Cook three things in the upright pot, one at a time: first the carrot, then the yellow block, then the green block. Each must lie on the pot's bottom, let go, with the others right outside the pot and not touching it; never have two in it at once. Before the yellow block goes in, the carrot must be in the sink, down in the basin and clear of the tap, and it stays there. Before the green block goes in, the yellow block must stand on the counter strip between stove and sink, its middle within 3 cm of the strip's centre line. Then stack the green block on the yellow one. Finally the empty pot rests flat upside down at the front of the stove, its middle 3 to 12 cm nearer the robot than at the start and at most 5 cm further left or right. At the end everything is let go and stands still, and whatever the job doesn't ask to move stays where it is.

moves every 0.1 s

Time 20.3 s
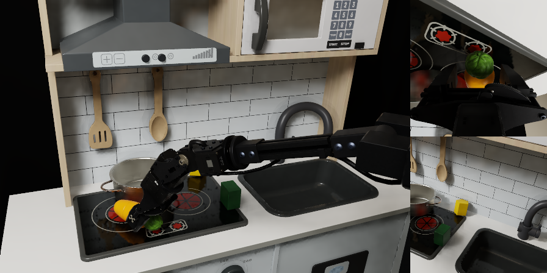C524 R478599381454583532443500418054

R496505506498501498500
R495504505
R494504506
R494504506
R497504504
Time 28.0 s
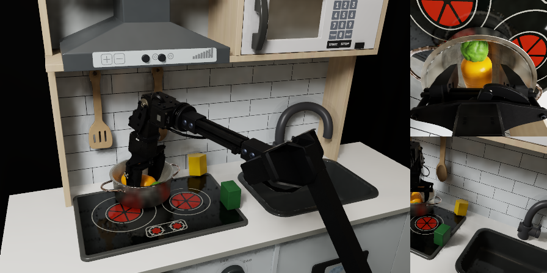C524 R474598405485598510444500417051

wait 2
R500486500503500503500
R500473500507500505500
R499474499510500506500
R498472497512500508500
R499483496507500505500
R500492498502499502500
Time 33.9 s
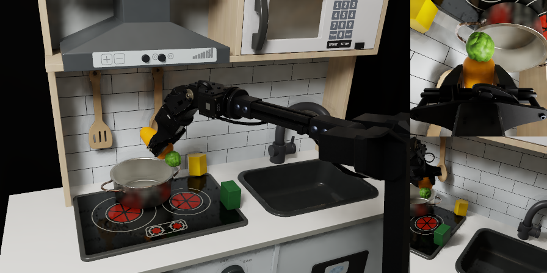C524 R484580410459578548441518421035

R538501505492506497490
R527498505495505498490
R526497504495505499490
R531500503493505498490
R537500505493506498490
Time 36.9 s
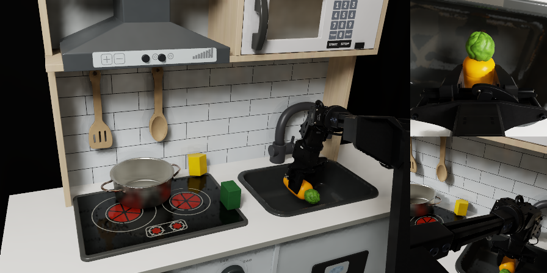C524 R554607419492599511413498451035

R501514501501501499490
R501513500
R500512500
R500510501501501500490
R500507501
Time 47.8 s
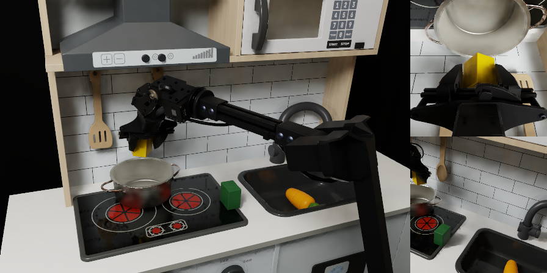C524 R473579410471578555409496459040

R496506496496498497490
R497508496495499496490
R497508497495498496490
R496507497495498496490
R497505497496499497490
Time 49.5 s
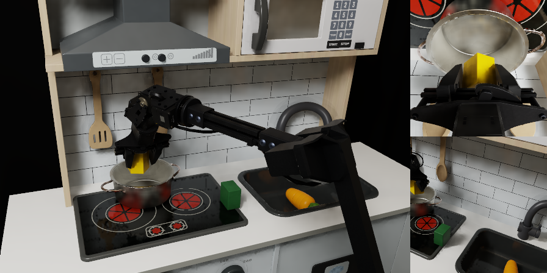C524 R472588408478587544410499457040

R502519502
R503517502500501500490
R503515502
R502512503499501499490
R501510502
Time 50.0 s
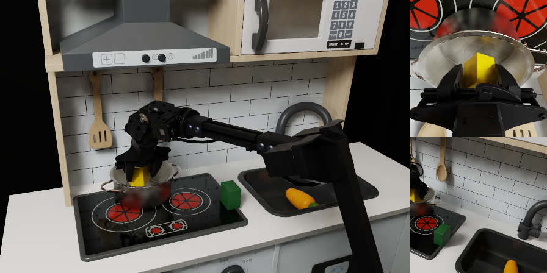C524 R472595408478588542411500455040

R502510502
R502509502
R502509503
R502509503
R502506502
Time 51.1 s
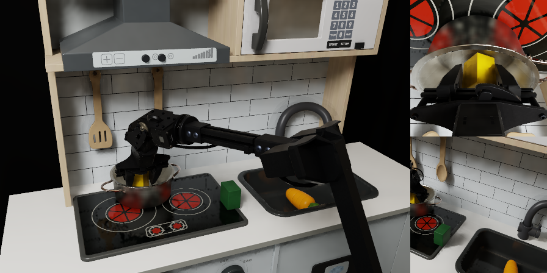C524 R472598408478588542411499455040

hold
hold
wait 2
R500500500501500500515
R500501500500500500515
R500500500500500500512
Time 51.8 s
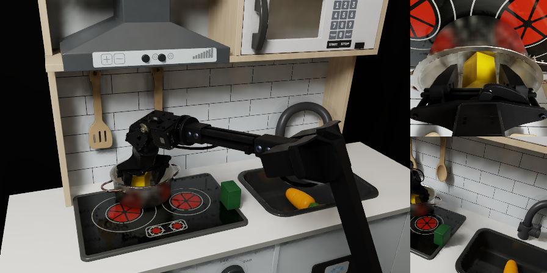C524 R472599408479588543410500456052

hold
hold
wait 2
R499481500501500501500
R499463500501499503500
R499459501501499504500
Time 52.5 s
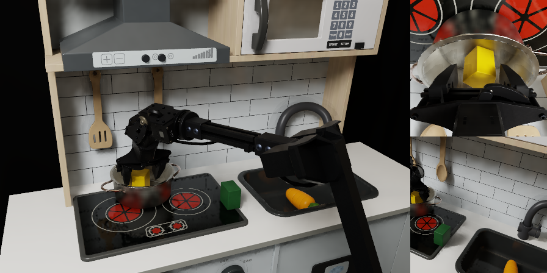C524 R472594409479588542410499456053

R498462502501500504500
R500477501
R501489500
R501497498
R501497499
R501497499
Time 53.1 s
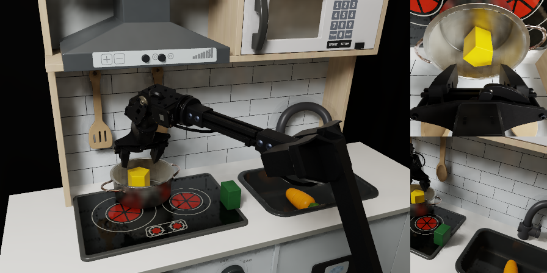C524 R472588409477587543410497457053

R501497498
R500497499
R501497500
R500498500
R500498500
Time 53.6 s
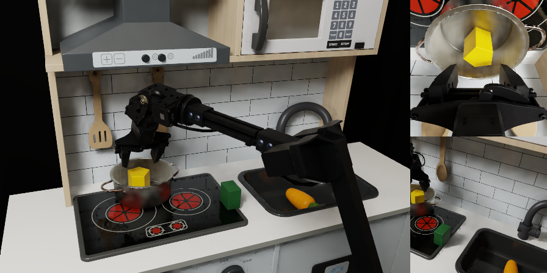C524 R472587409477587543410497456053

hold
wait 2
R500513500495499497500
R499523500492498494500
R499527502492499493500
R500522502494500494500
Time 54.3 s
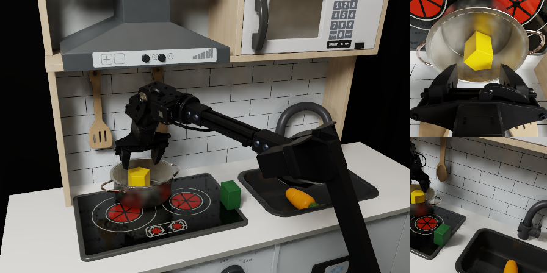C524 R472589409480591536411498455053

R500522502496500496500
R499519502497500498500
R499518502
R499517502
R499516501499499498500
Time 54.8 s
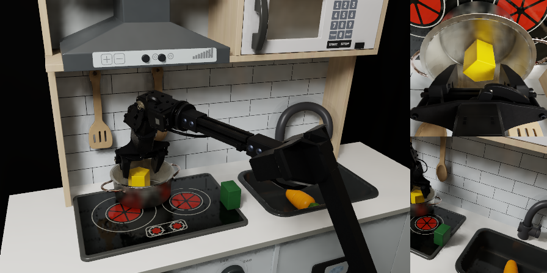C524 R472593409481592534411498455053

R500515501
R499516501
R500515501
R500514501
R500511501
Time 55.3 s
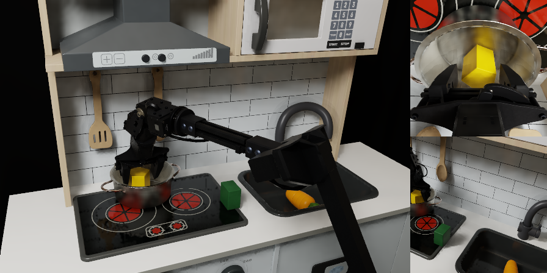C524 R472596409482592533411499454053

R500509502
R500508502
R499507501
R499507501
R499507501
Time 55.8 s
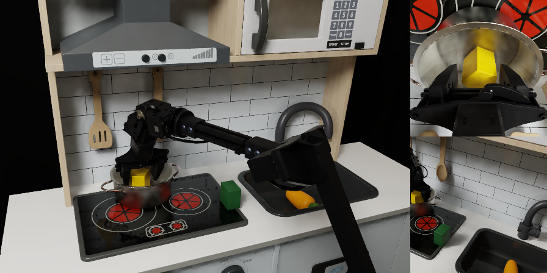C524 R472598410482593533411499454053

R500505501
R500503500
R500501500499500500460
R500501500499501499460
R501501500499501499461
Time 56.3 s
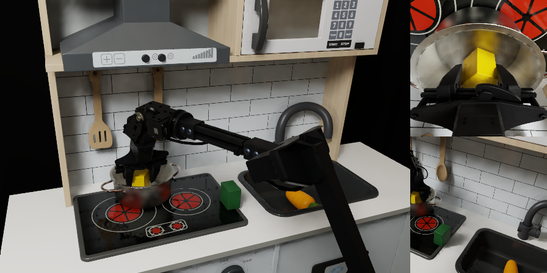C524 R471598410482593533411499454040

R500502500499500500462
R500502500500500500462
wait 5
R500487501505500504490
R500473500510501507490
R500460500514500510490
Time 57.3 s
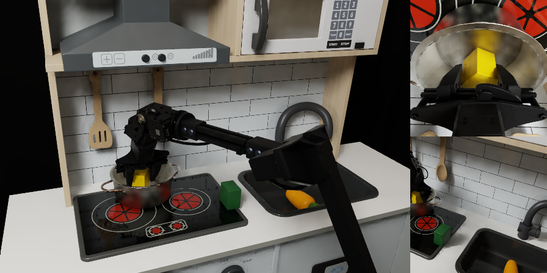C524 R472598411480590538411499454040

R499454499516500512490
R508449494514500512490
R519452488511501509490
R528463485505501505490
R531473483501501502490
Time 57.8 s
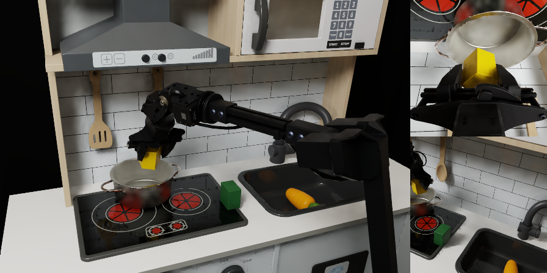C524 R479582407471581551410496456040

R533479483499501500490
R523483490
R525483490500501501490
R530485487499501501490
R536482485498502500490
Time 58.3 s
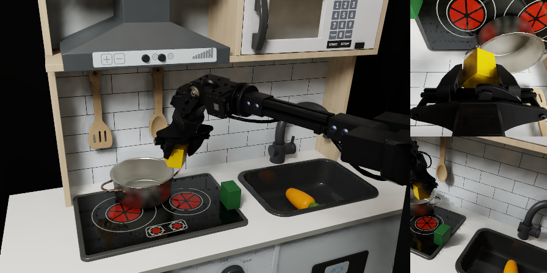C524 R492578402474584548409496458040

R525482490
R524484490
R530486487500500501490
R537484487499502501490
R526485492
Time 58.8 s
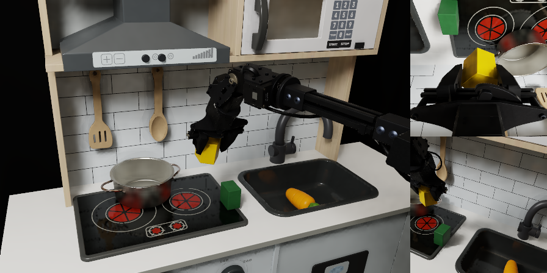C524 R506574398475585547408495460040

R525485492
R530486489500501500490
R538484488
R526486492
R525490492501502502490
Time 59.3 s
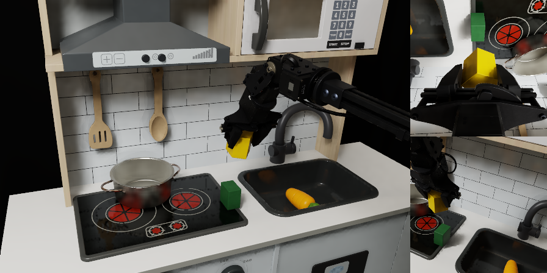C524 R518570395477586546408495462040

R532495491500501501490
R534495491500502500490
R520508494499503499490
R506524497497502498490
R501534498496500497490
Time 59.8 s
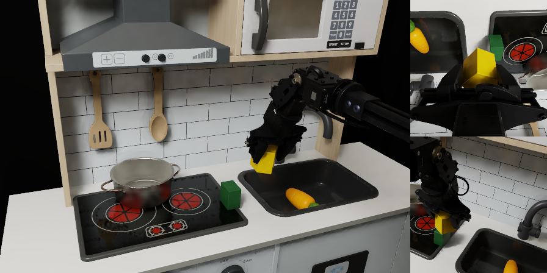C524 R528576392480589541407496464040

R499519499
R499519499498500498490
R499523500498500498490
R499527500497500497490
R499522500498500498490
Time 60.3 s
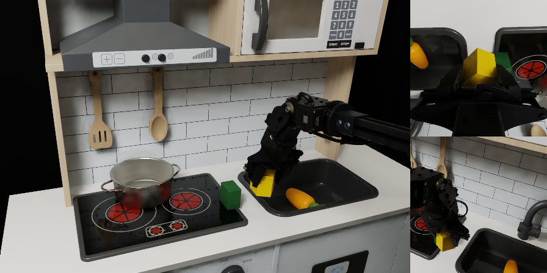C524 R529588393484591538406498465040

R499514500499499499490
R499511500499499499490
R498509500499500499490
R498508500
R498507500
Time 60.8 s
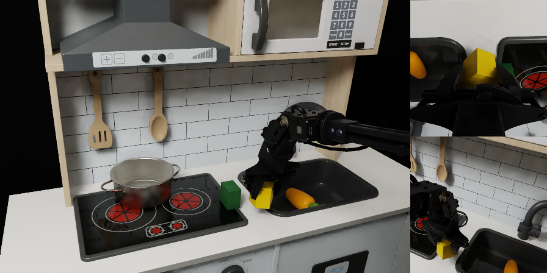C524 R529594393485593535406498466040

R499507499500499499490
R499506499
R498506499
R498504499500499500490
R498501499
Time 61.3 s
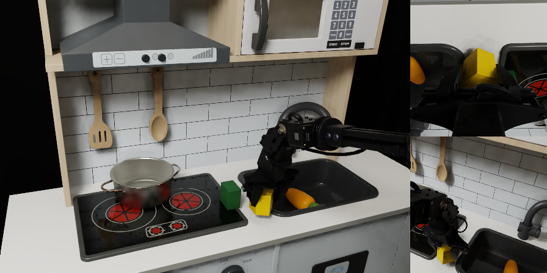C524 R529597393487593533406499465040

R498499500
R498498499
R498497499
R498498499
R498498500
R499498500
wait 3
R498503502
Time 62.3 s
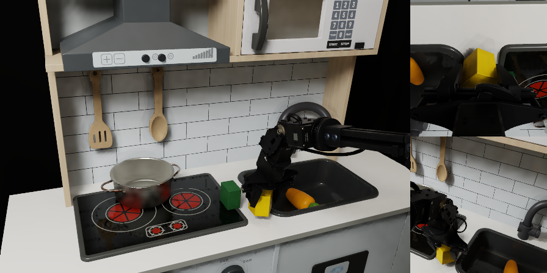C524 R529597393486593533406499465040

R497506503
R497507503
R498508503500500499490
R499509501
R500510499
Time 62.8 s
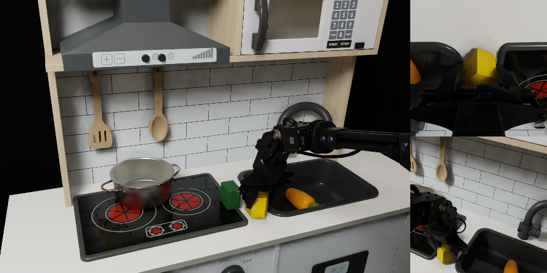C524 R527599394486593535407499464040

R500509499
R500505500
R500503500
R501503500
R501503500
R500503500499500499516
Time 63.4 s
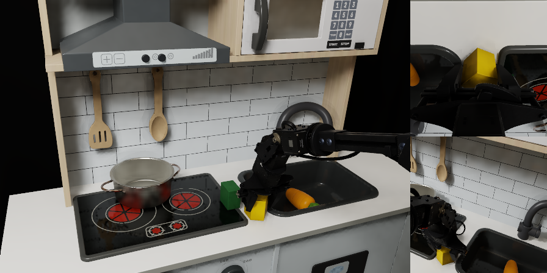C524 R527600394486593535407499464040

R500503500499500499516
R501503499499500500514
hold
hold
hold
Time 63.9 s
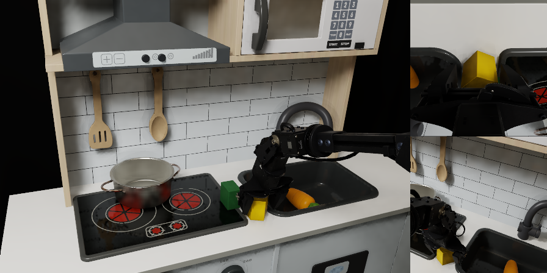C524 R527601394487593534407500464054

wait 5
R500488499
R500476499
R498465499
R495457502
R487470507501501500492
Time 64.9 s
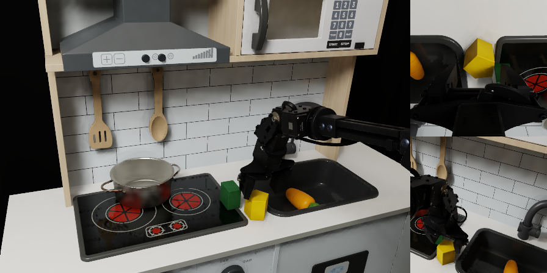C524 R527591394488594531406500465053

R480486510501501500492
R480496509499500499495
R484500508497500498500
R487500507
R492500503
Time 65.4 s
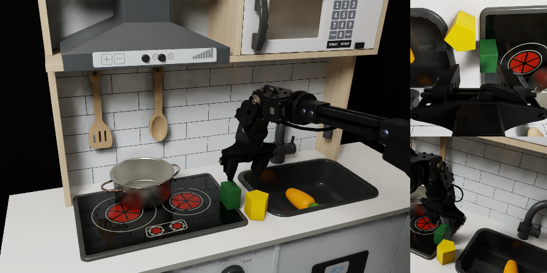C524 R519587398487594533406499466047

R494500502
R494499503499501499500
R493500503
R492501503
R493501503
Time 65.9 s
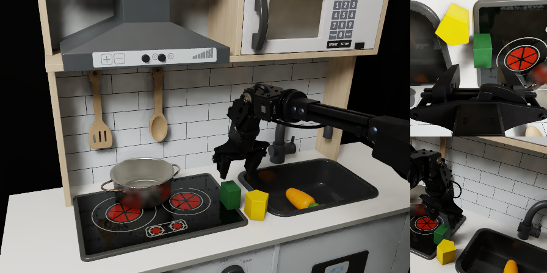C524 R516587400488594532406499467047

R493500503499501499500
R496500502
R497500500
hold
hold
hold
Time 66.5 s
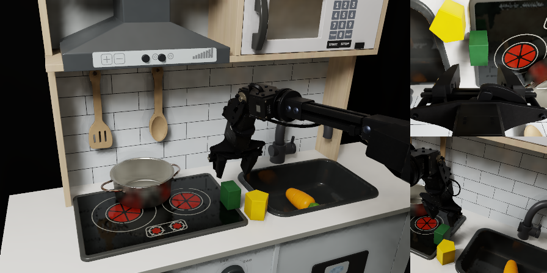C524 R515587401488594532405499468047

hold
hold
hold
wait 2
R502510501
R503518501499500500500
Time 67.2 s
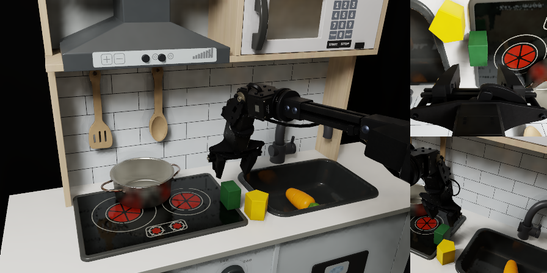C524 R515588401489594532405500468047

R502520501
R502515501
R502512501
R502512501
R502512501
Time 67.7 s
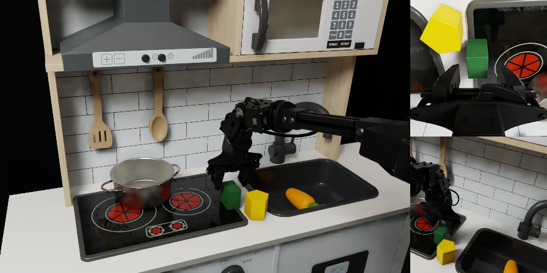C524 R514594401489594531406500467047

R501510502
R501509501
R502509501
R503507501
R502506501
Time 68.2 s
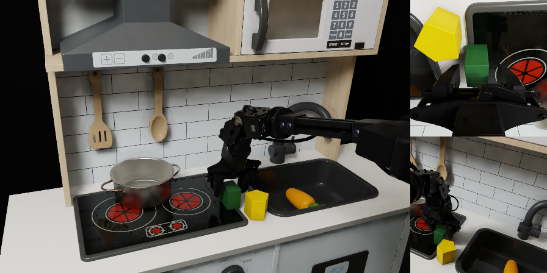C524 R514597401489594531406500467047

R502506502
R502504502
R502503501
R502502501
R502502502
R502502502
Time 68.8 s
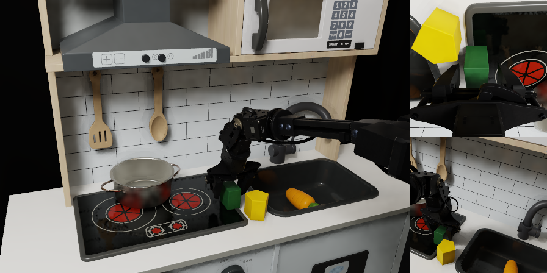C524 R514598401489594531406500467047

R502502501
R502502501
hold
R500500500500500500460
R500500500500500499460
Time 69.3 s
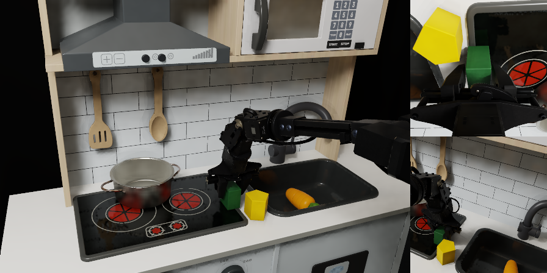C524 R515599401489594531406500467029

R500500500500500500468
R500500500500500500476
R500500500500500500476
R500500500500500500476
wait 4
R495483500501499501490
R490467501503498502490
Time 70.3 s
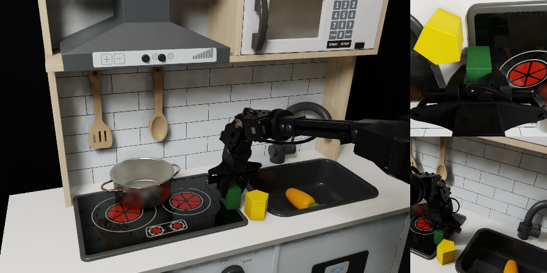C524 R515598401489595531405500467025

R471461503507497504490
R454460506511496507490
R450473503509494506490
R456487501506495504490
R460494502506496503490
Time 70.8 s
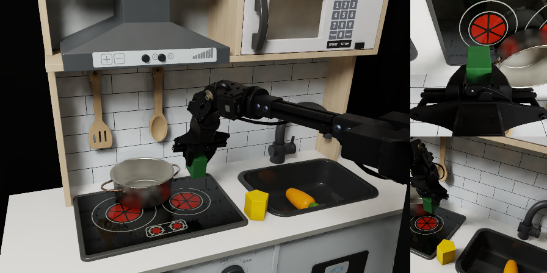C524 R497584405480588543407497463025

R470495501505497503490
R469494501505497503490
R468493503505497503490
R468494502505496503490
R473496501504497503490
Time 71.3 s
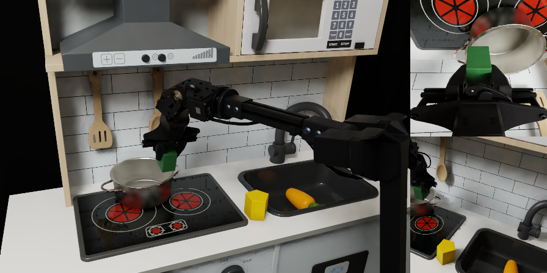C524 R483582406475584548409496458025

R479497501503498503490
R483499500
R485499500
R487499500500499500490
R489500499
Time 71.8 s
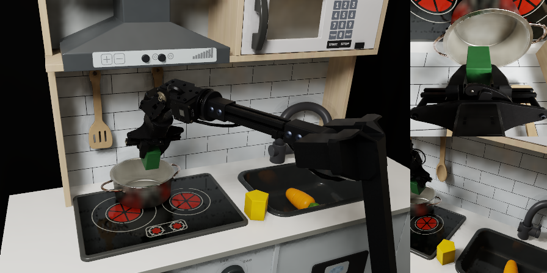C524 R476582408471582550410495457025

R490500500
R491501499500498500490
R491501498
R493499498
R495498498
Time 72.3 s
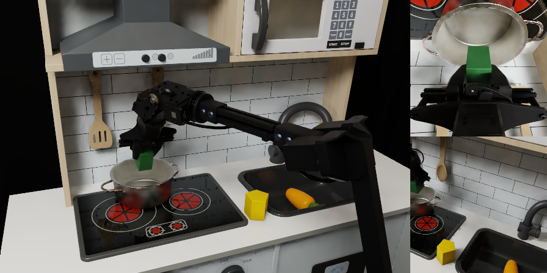C524 R473583408471582549410495456025

R497497497
R498497497
R498497498
R499497498
R498498498
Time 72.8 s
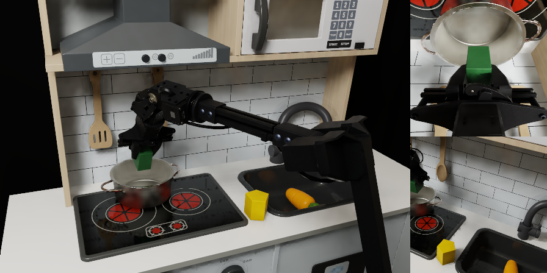C524 R473583408471582549411495456025

R499499499
hold
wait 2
R500508500494500495490
R502517501488500491490
R501524502486500491490
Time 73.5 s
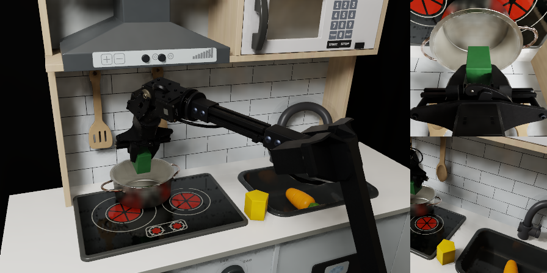C524 R472585407477588541410497456025

R502528503486501490490
R501519503492501494490
R502516504496500497490
R503514503497500499490
R503514503
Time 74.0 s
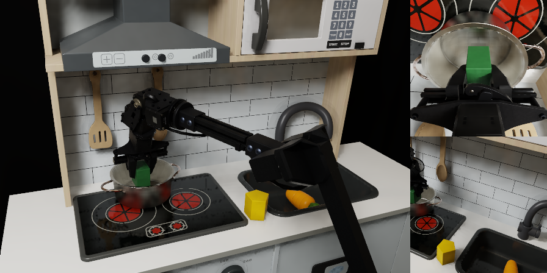C524 R472592407484594531410500456025

R502513503498501499490
R502512503
R502509502
R502508502
R502509502
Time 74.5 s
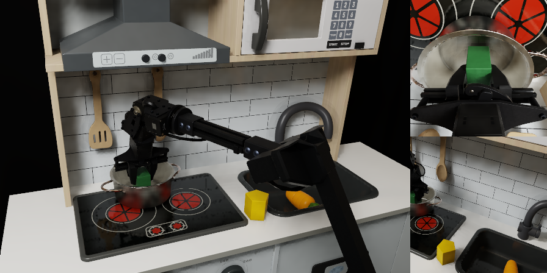C524 R472596407486594530410501456025

R502509502
R502507502
R501504502
R501502502
R502501503
R501502502
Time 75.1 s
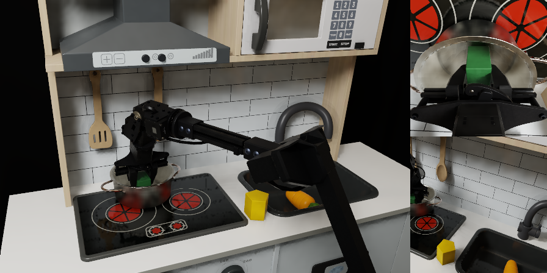C524 R472598407486594530410501455025

R501502503
R502501502
hold
hold
hold
R500501500499500500522
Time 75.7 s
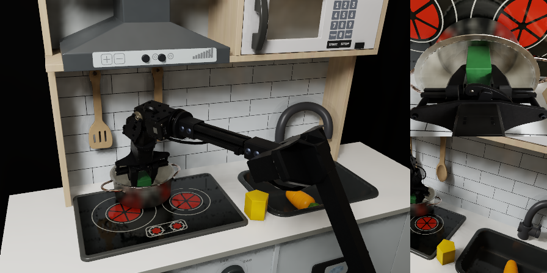C524 R473598407485594530410500456026

R501501500499500500522
R501500500500500500518
hold
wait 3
R498481498503500502500
R498464497505500504500
